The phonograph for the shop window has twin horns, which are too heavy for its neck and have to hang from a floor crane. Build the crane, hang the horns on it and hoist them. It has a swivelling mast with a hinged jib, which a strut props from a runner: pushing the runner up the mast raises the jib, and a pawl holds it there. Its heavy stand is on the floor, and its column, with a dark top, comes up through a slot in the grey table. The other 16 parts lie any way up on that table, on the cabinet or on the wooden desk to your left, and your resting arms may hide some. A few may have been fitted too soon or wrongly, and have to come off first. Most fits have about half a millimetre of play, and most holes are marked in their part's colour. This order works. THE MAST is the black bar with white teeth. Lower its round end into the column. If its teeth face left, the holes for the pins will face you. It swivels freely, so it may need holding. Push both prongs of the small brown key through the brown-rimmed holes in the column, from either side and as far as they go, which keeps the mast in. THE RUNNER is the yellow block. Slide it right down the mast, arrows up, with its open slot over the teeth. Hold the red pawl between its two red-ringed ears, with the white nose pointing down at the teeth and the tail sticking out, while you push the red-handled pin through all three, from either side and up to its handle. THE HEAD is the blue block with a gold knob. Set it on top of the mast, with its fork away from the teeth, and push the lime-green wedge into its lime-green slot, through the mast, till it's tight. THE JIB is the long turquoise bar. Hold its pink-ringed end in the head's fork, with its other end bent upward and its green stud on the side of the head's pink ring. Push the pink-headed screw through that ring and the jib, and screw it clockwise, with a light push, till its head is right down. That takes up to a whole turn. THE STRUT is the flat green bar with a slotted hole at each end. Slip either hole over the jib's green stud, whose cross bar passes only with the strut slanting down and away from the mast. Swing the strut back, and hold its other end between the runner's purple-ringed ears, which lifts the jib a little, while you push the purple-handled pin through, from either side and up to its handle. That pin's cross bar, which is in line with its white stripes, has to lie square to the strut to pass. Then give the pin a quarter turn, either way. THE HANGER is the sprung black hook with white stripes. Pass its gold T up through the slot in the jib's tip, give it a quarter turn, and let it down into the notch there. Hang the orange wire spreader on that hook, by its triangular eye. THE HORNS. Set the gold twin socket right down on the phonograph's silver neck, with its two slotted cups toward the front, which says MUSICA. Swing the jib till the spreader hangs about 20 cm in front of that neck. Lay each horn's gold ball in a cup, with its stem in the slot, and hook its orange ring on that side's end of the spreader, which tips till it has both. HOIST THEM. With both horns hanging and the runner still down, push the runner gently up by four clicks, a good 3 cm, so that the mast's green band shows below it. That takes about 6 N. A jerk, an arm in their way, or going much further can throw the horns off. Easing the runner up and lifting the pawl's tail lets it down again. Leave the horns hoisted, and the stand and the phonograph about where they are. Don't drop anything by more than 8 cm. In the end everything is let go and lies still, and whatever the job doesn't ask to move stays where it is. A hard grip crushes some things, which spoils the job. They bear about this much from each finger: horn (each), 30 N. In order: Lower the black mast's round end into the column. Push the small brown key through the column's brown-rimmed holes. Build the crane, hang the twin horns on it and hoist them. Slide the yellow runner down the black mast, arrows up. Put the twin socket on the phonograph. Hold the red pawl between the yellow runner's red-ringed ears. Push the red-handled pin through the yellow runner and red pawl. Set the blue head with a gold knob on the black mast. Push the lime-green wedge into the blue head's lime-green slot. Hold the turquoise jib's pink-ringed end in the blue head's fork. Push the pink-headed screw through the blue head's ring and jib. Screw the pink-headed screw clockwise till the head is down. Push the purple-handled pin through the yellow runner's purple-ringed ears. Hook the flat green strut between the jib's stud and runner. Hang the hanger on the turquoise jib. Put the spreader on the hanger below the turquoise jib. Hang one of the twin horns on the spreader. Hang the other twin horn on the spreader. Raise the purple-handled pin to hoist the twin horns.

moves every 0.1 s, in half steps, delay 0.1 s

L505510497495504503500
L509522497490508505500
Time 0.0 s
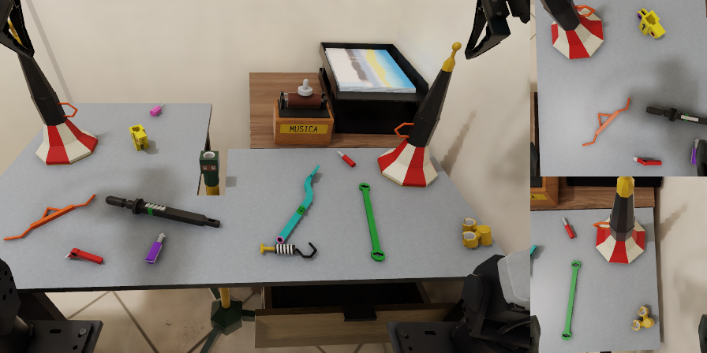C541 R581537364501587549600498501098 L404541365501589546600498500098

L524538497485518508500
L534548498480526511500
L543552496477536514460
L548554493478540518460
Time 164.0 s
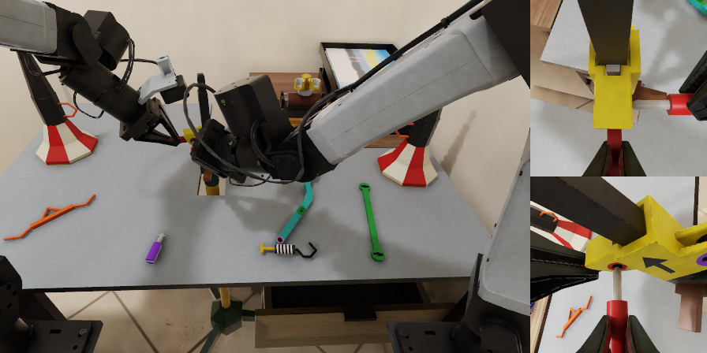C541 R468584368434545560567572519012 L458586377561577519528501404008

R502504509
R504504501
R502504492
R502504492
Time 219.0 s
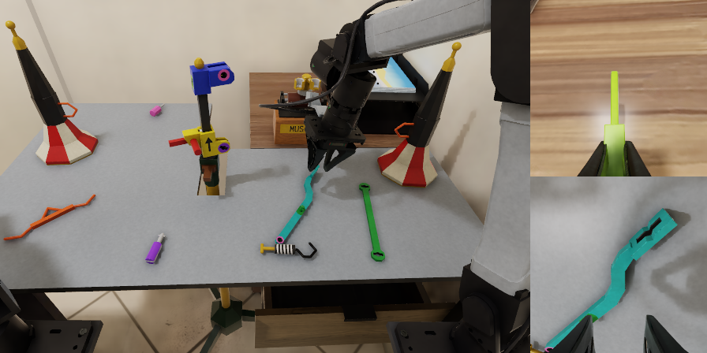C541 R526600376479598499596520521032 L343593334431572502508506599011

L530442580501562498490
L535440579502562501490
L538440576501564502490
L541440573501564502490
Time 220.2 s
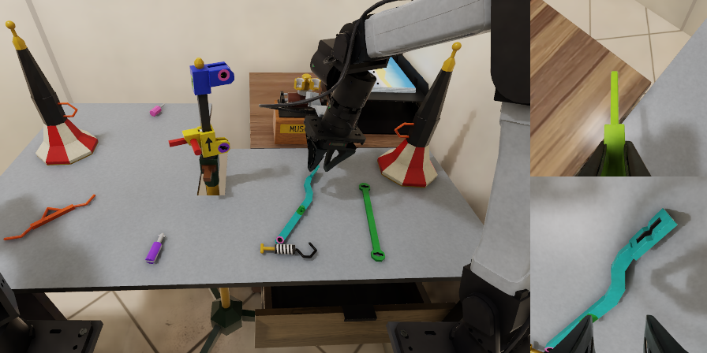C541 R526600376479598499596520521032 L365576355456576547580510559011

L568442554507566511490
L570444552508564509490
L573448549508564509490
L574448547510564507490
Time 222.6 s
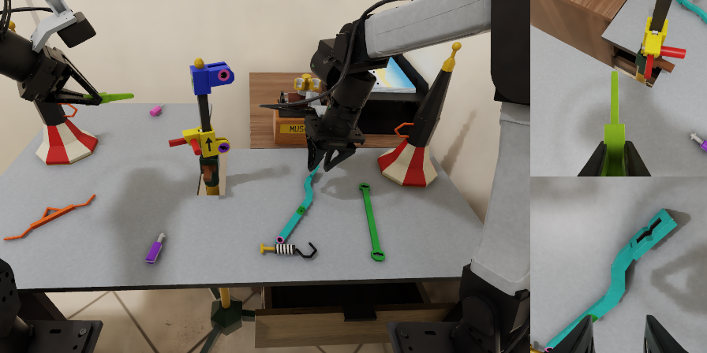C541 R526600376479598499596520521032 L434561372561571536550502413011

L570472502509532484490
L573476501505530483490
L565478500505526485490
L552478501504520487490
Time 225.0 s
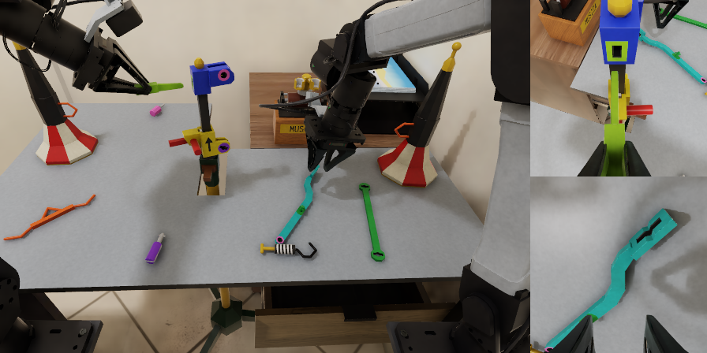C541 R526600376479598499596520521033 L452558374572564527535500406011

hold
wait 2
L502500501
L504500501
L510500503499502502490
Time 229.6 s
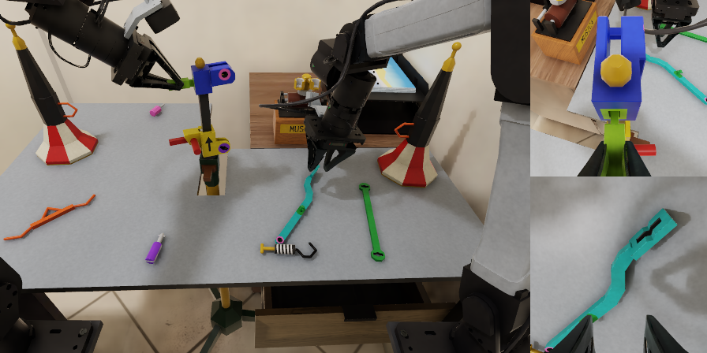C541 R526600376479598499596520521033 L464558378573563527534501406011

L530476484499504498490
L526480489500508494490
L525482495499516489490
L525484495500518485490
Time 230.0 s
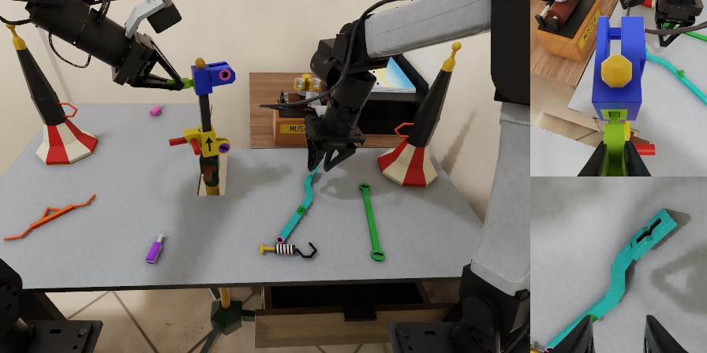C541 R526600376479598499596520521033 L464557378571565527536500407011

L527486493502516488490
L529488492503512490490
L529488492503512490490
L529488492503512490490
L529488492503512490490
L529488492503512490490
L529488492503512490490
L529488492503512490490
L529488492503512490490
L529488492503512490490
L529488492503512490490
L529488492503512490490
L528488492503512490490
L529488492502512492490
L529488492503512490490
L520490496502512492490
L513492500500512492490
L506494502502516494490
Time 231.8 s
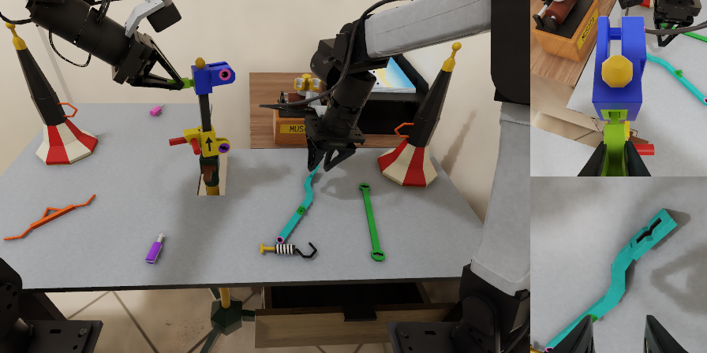C541 R526600376479598499596520521033 L464557378571565526535499406011

L499496504501520496490
L501496504501518496490
L501496504504524495490
L501496504504530495490
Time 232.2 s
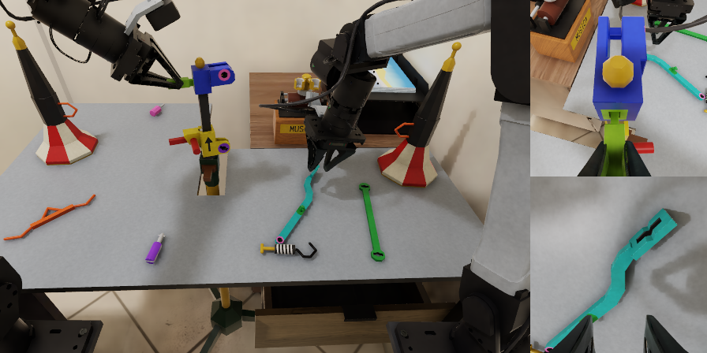C541 R526600376479598499596520521033 L463557379573566520528498404011

L500496506504538495490
L500494506506540493490
L500494506508542494490
L500494506511542493490
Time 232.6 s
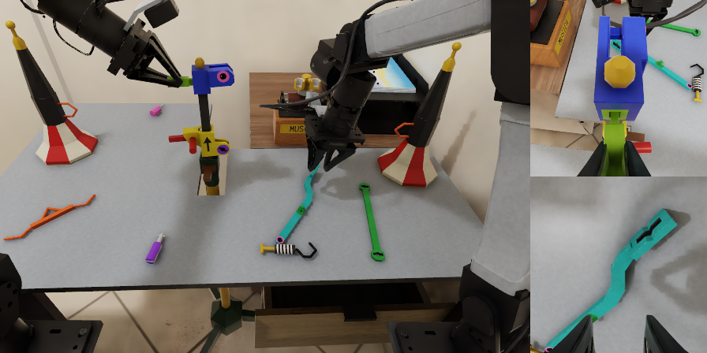C541 R526600376479598499596520521033 L463557381575566503508495400011

L506494502511532493490
L511494497511522493490
L512494495509514492490
L510494495504510493490
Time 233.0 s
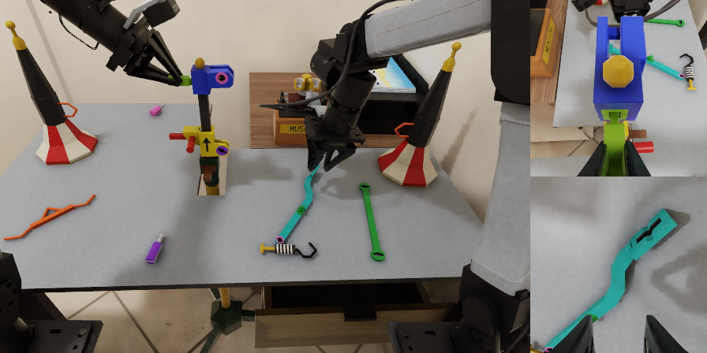C541 R526600376479598499596520521033 L463557381576565499500499400011

L511494493502508492490
L511494493500508494490
L509494490500506494490
L511494493500506494490
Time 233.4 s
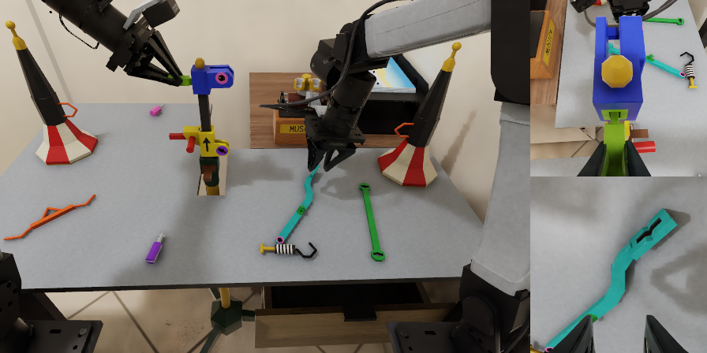C541 R526600376479598499596520521033 L463557381576565499499500400011

L511494493500506494490
L511494493500504494490
L510494495500504494490
L508494494498504493490
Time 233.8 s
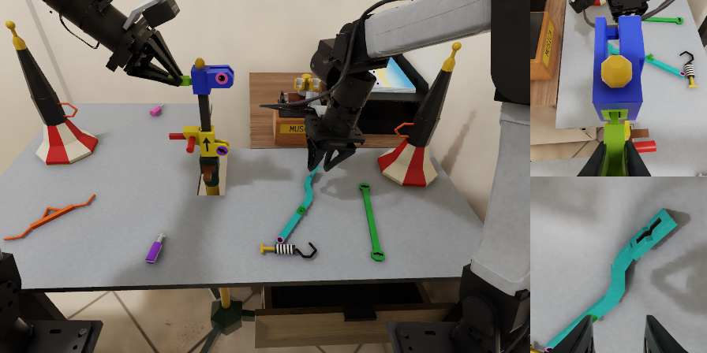C541 R526600376479598499596520521033 L463557381576565498498500400011

L508494494498504493490
L508494494498502493490
L507494496500502494490
L508494494
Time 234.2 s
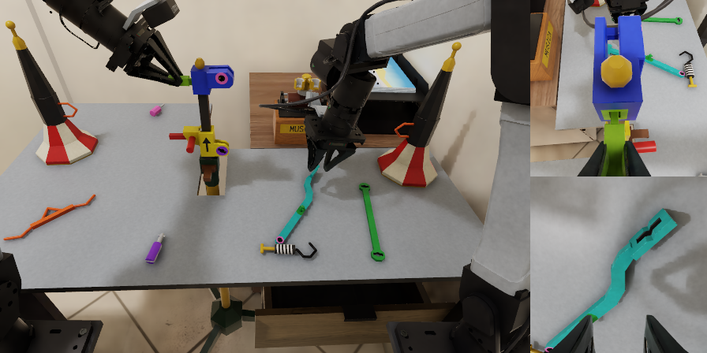C541 R526600376479598499596520521033 L463557381576565498497500400013

L508494494
L508494494
L508496494
L508494494
L503498497499500498490
L500500500500500500490
L500500500500500500522
L502500501501500498522
L499500502502500501517
L478512510501494511500
L471518514502492515500
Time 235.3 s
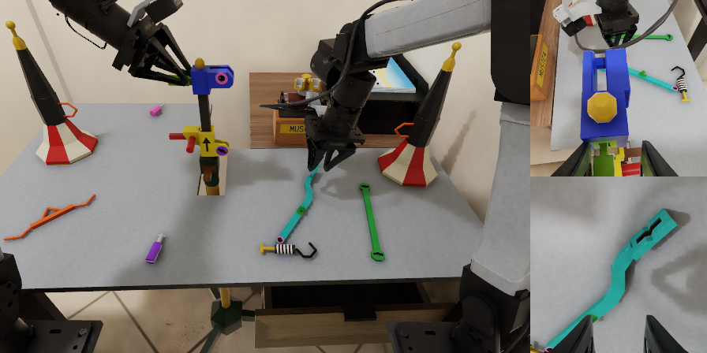C541 R526600376479598499596520521033 L467555379580559494493501400032

L473518515502490515500
L466518515502490515500
L464516510500492515500
L452514509500492515500
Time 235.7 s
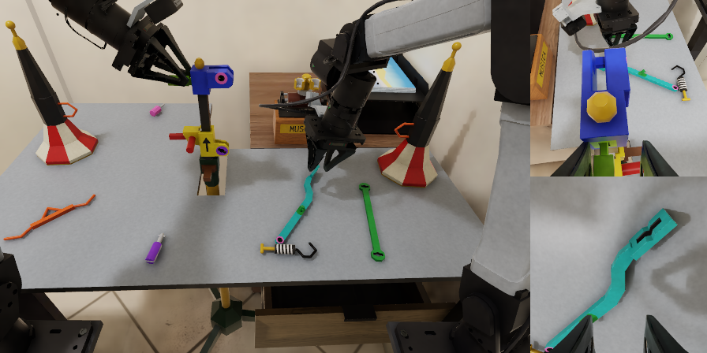C541 R526600376479598499596520521033 L466555379580560495493500400032

L442510512502494513500
L437506517505496512500
L438504519509498511500
L444504519511498512500
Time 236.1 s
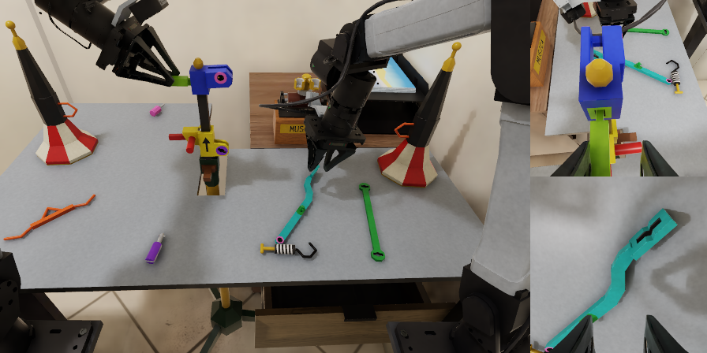C541 R526600376479598499596520521033 L459555379579560494495496400032

L452502515511500512500
L459502513509500511500
L461504513509500511500
L462506514507498511500
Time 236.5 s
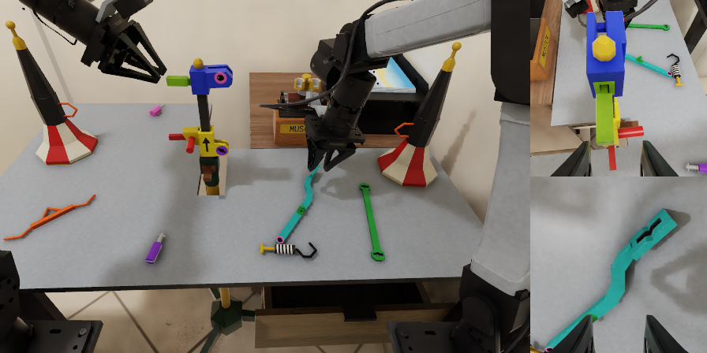C541 R526600376479598499596520521033 L455554380580560495495498400032

L461506513507498511500
L461506511505498510500
L467506511505498510500
L474508511505498510500
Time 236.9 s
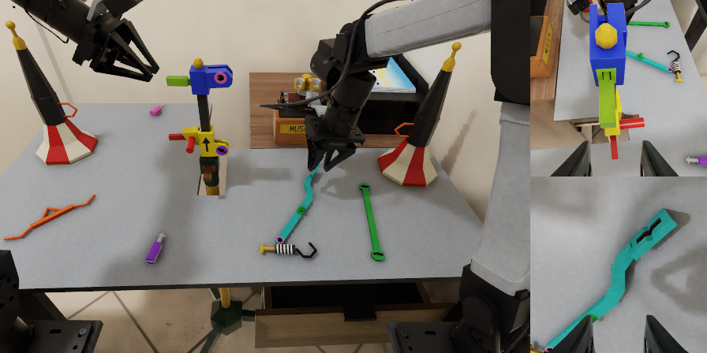C541 R526600376479598499596520521033 L452554380580560495495499400032

L479508508505498512500
L479506508505498512500
L479508508503498511500
L479508508503498511500
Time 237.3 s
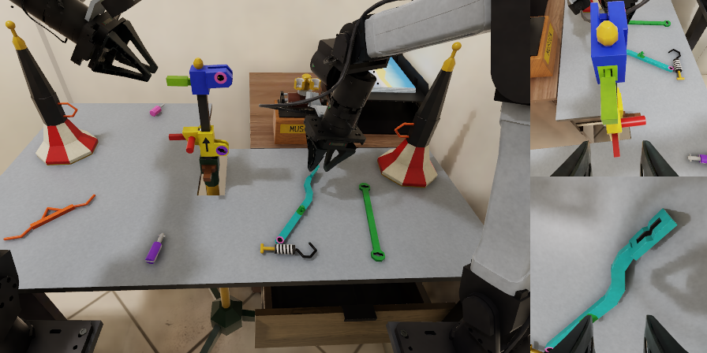C541 R526600376479598499596520521033 L451554381579561496495500400032

L482510505501498511500
L489508503502498509500
L493504502
L496502501
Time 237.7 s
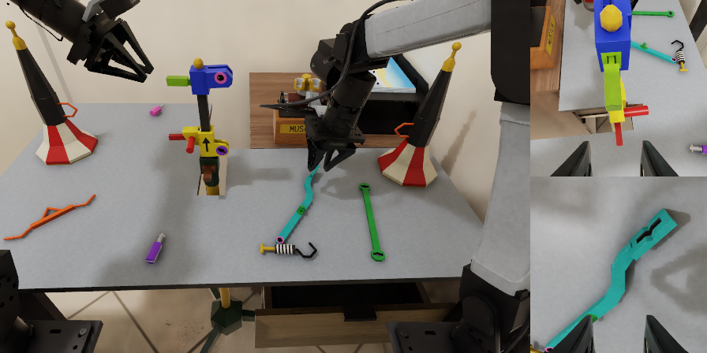C541 R526600376479598499596520521033 L450555381577564496495500400032

hold
hold
hold
L502496499
L502496499
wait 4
L494512505497496503500
L488528511493492508500
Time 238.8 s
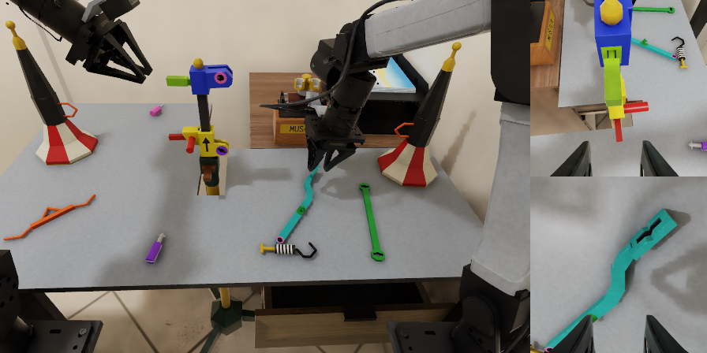C541 R526600376479598499596520521033 L449555382576565497496500400032

L481548530492482512500
L474566544489474517500
L476556532485478514500
L475558534481474513523
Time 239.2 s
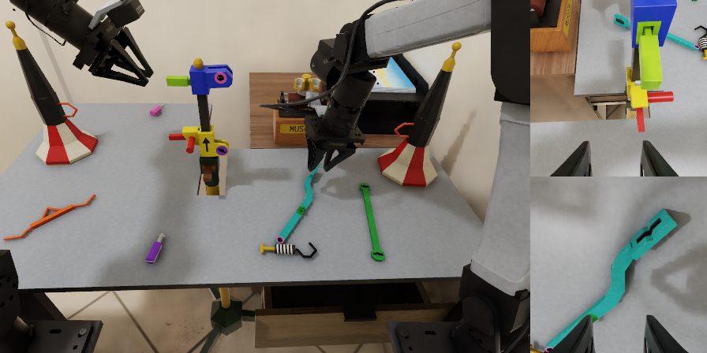C541 R526600376479598499596520521033 L447560389572569506506503400038

L473568548484468512523
L471572550482468511511
L467578549478464512500
L465578554482460511500
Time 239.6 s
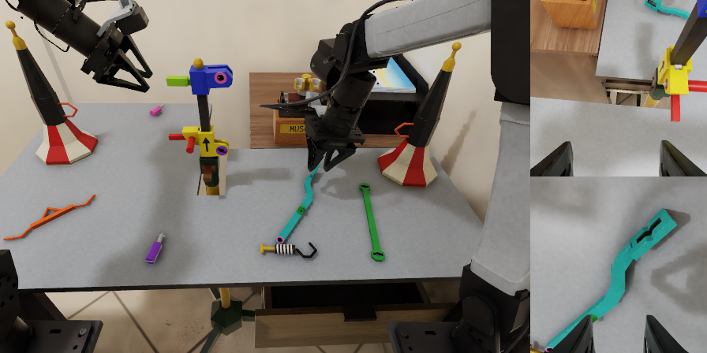C541 R526600376479598499596520521033 L443567399567572518521504402054

L470572545483464509500
L467574542481462509500
L462576549483458508500
L468568538484464506500
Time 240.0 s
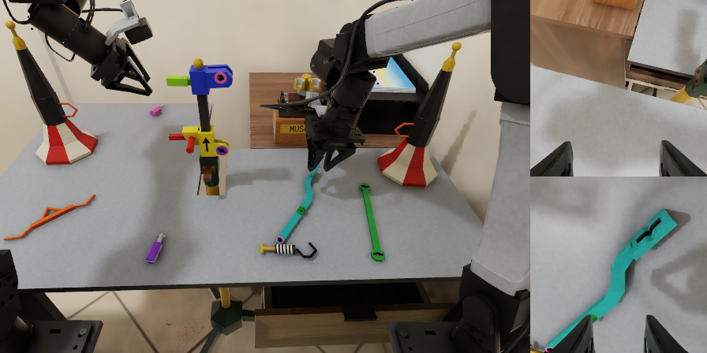C541 R526600376479598499596520521033 L439573408561574528536506407054

L464574537482460503500
L461576547486458504500
L465568533485464502500
L462574530485460502500
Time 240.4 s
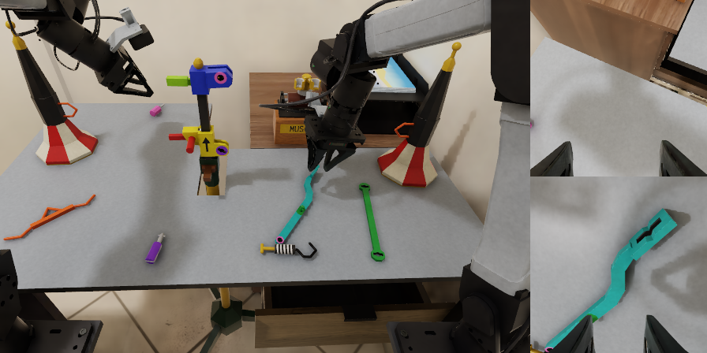C541 R526600376479598499596520521033 L434579417554574540554506416054

L457574539489456501500
L451580544490450499500
L446588540487446496500
L444590533488446492500
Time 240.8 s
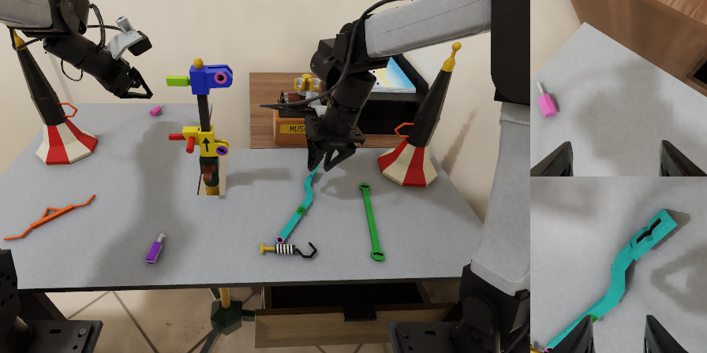C541 R526600376479598499596520521033 L429585425546572553569508428054

L443590531488444490500
L444576533493446489500
L446564540497446489500
L465566542498452487500
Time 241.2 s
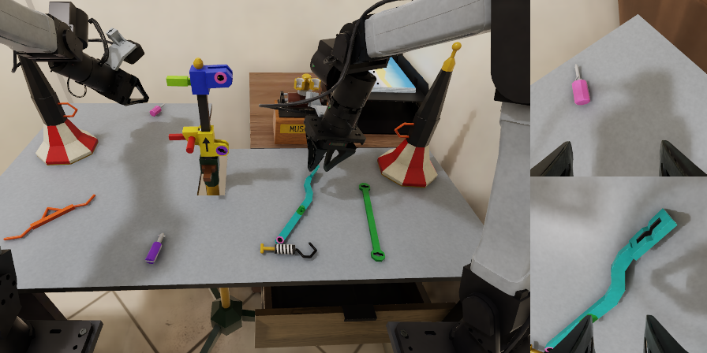C541 R526600376479598499596520521033 L422590434535566567585507448054

L479572535496460486500
L490580526491468487500
L497578518488478490500
L500568513489486495500
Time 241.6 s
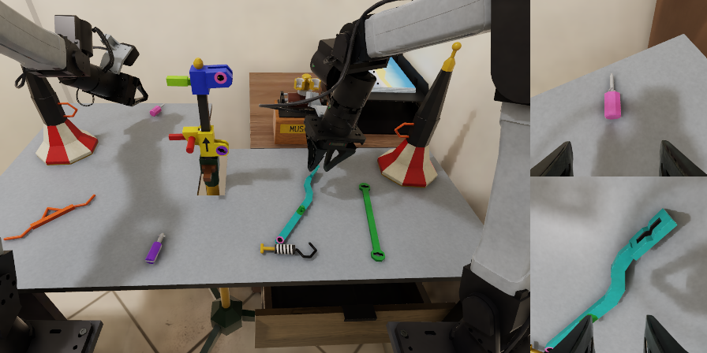C541 R526600376479598499596520521033 L419597441528562573593501464054

L507554512490492499500
L507536511493496502500
L508524515
L508522517
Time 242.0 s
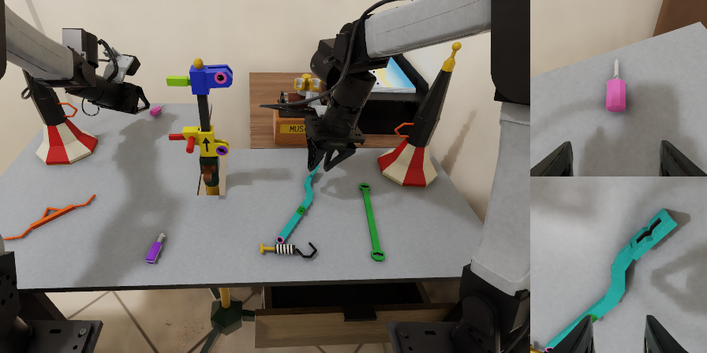C541 R526600376479598499596520521033 L418601442527563573594499466054

L509530517
L510536515
L509534513
L509528511
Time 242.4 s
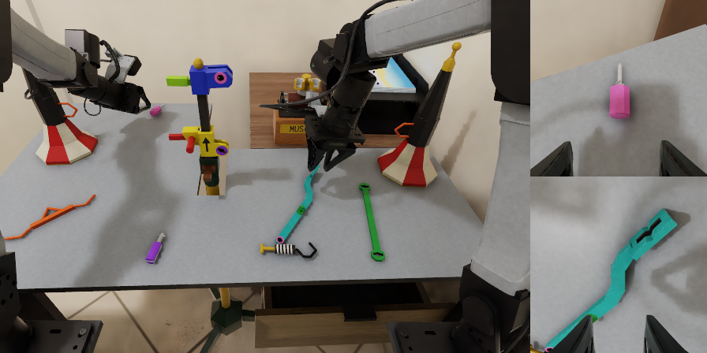C541 R526600376479598499596520521033 L418603444527564572594499466054

L508520509
L508518507
L509518505
L509520505
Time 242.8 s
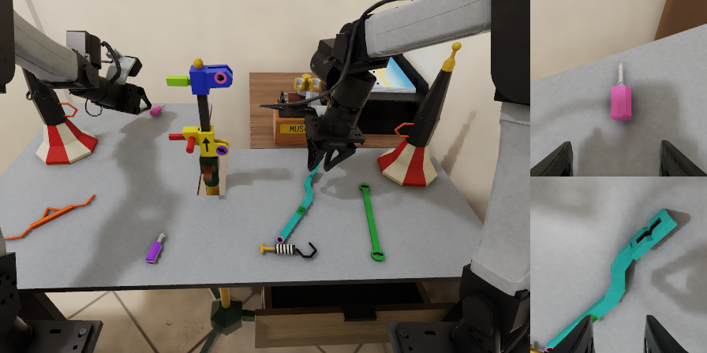C541 R526600376479598499596520521033 L418603444527563572594499466054

L509520505
L508516502
L504510501
hold
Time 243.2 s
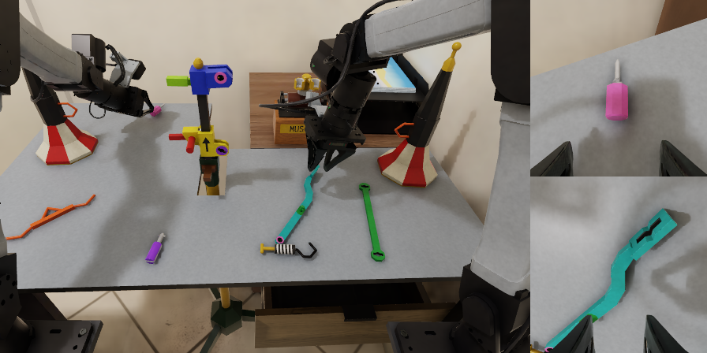C541 R526600376479598499596520521033 L419606445526565572594500466054

hold
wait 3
R496506499498498499500 L503504503
R490512497 L506508508
R485532495 L513520520500504500500
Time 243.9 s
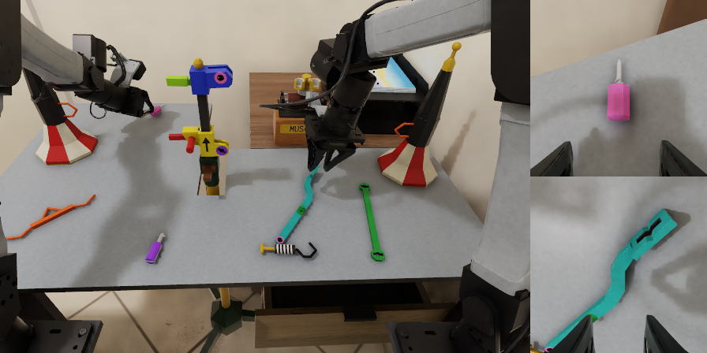C541 R526600376479598499596520521033 L419606445525565572594500467054

R481550494 L518530530500506500500
R488550486494498498500 L515524521498506499500
R493556481490500497500 L513524519
R494556486492500498500 L511518520
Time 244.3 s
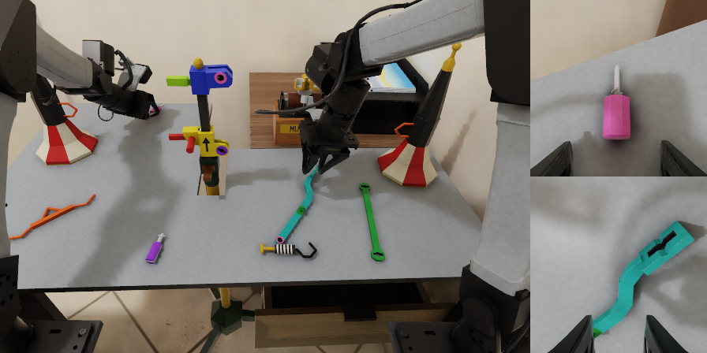C541 R523604377478598502595521524033 L421611449526566571594500465054

R491556487493500496500 L512516524
R492554483491500495500 L511520518
R494546484491502495500 L511518514
R498542487491502495500 L509514511
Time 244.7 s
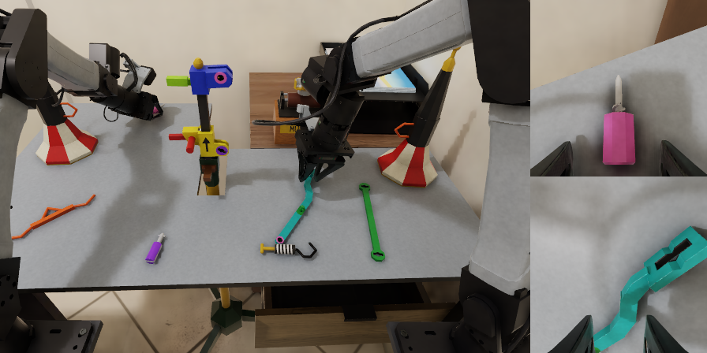C541 R522609377478598501595521524033 L422614454527565571593500464054

R498542487492502498500 L508510509
R498544487492502498500 L508512509
R498538485491500495500 L507510506
R502532486490502497500 L505506504
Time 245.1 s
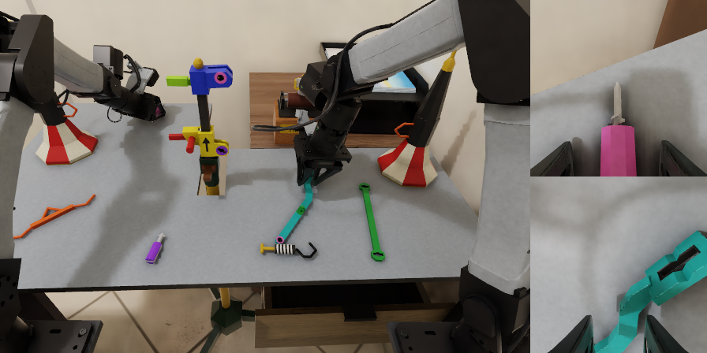C541 R521612377478598501595521524033 L423615456527565571593500464054

R507526492492504498500 L502502501501500498500
R507522492492504498500
R507522492492504498500 L502504499
R505522491492502498500 L503506497
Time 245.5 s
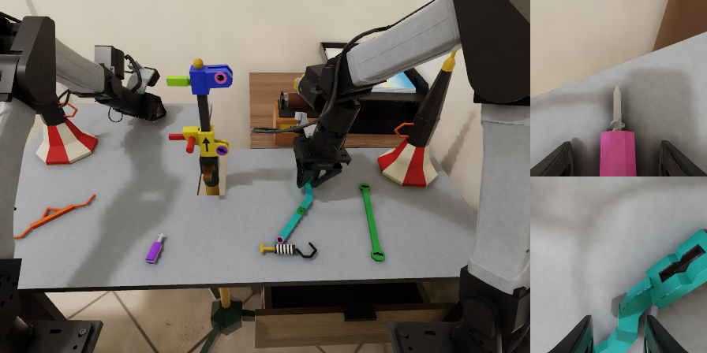C541 R521612377478598501595521524033 L423615456527565571593500464054

R505522491492502498500 L503504497
R505522491494502498500 L503506497
R505522491494502498500 L503506497
R505520491494502498500 L501508496
